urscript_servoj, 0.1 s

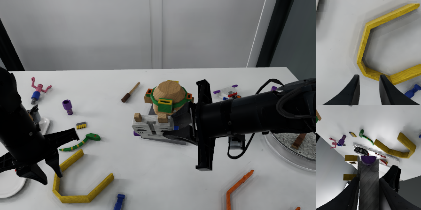R joints 20 87 -43 87 40 37, 289 -44 164, 30 79 -53, -92 10 -38, 20. L joints -12 91 -51 -12 55 -33, 248 204 76, -5 -14 -99, 48 -87 10, 23. Camera -2 -21 470, 76 1 -65, 0 -100 -1
servoj([0.3540, 1.5136, -0.7451, 1.5147, 0.7064, 0.6506]) # right
rq_move(204) # right
servoj([-0.2077, 1.5807, -0.8886, -0.2138, 0.9587, -0.5842]) # left
rq_move(196) # left

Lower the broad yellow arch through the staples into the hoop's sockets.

rq_move(255) # right
servoj([-0.2213, 1.6080, -0.8938, -0.1497, 0.9251, -0.5448]) # left
rq_move(197) # left
